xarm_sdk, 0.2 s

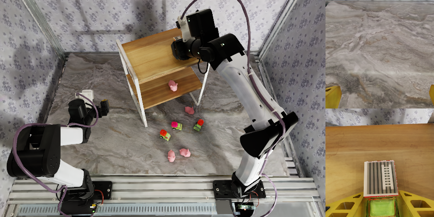R 435 -69 350, 72 33 -61, 41 -91 -1, 29. L 380 321 69, 89 2 -45, 4 -100 2, 93. Camera -112 -4 852, 50 0 -86, -1 -100 -1
right.set_servo_cartesian([434.8, -69.2, 350.4, -178.9, -52.3, 23.1])
right.set_gripper_position(266)
left.set_servo_cartesian([379.5, 320.9, 69.0, 177.6, -63.0, 4.3])
left.set_gripper_position(850)

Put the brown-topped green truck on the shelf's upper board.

right.set_servo_cartesian([436.8, -75.4, 352.4, -180.3, -52.9, 23.1])
right.set_gripper_position(225)
left.set_servo_cartesian([379.6, 320.9, 69.2, 177.6, -63.0, 4.3])
